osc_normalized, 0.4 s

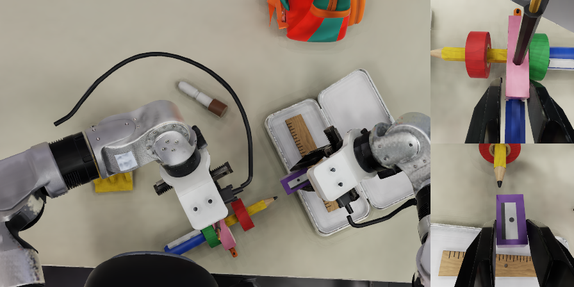R 265 -154 72, -17 68 -72, 79 53 31, 23. L 215 -25 64, -37 -35 -86, -50 86 -14, 17. Camera 60 -42 913, 28 2 -96, 6 -100 0

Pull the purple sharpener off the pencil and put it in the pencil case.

[0.013, -0.024, 0.000, 0.052, 0.010, -0.050, 1.00, 0.012, 0.051, 0.034, -0.063, -0.039, 0.031, 1.00]
